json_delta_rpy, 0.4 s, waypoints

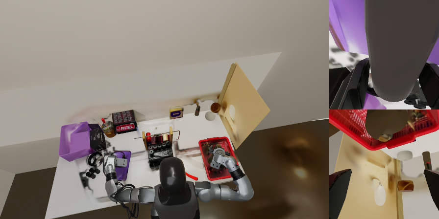R 225 -296 233, 52 -30 -80, 49 87 -1, 81. L 255 386 57, 20 18 -96, -97 14 -18, 53. Camera -132 45 1238, 56 -3 -83, -8 -100 -2

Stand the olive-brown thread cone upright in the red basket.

{"right": {"position": {"x": 1.0, "y": -0.1, "z": 11.5}, "rotation": {"roll": 0.4, "pitch": -0.7, "yaw": 0.0}, "grip": 1.00}, "left": {"position": {"x": 3.3, "y": 1.6, "z": 8.3}, "rotation": {"roll": -0.1, "pitch": -1.1, "yaw": 0.2}, "grip": 0.15}}
